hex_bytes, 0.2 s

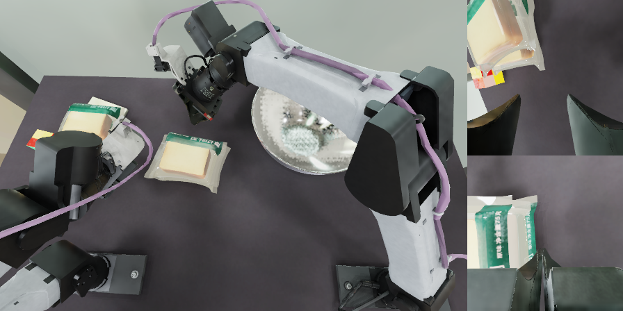R -109 458 291, -70 72 -2, 24 26 94, 0. L -310 464 178, -18 68 71, 68 61 -41, 50. Camera 555, -2 92 39, 100 3 0

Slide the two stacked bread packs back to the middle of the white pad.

800800800800800800FFF73270886974B76366E6AE
